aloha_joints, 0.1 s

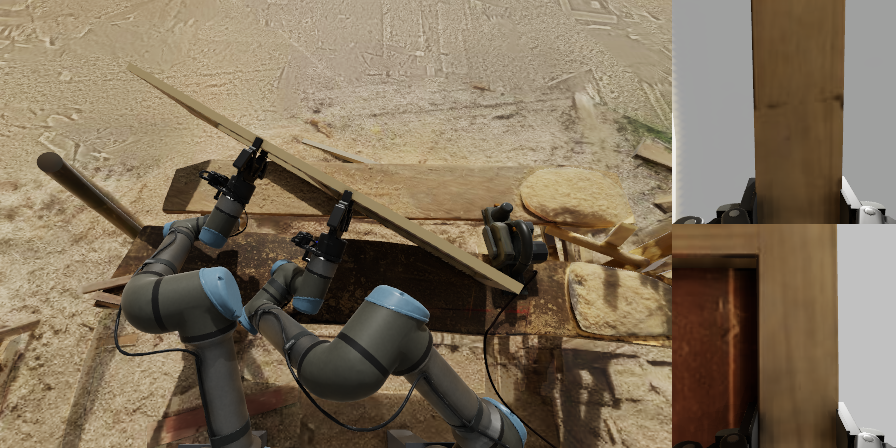R joints -40 -143 -81 102 28 -149, 672 -78 301, 84 -36 40, -34 23 91, 50. L joints -79 -151 -69 71 51 -112, 841 164 303, 78 -47 41, -34 23 91, 51. Camera 224 -39 1081, 43 0 -90, -1 -100 0
[-1.380, -2.642, -1.208, 1.247, 0.888, -1.951, 0.58, -0.693, -2.502, -1.406, 1.784, 0.481, -2.603, 0.57]

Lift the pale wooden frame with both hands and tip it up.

[-1.380, -2.643, -1.213, 1.258, 0.896, -1.949, 0.13, -0.691, -2.511, -1.401, 1.797, 0.484, -2.614, 0.12]
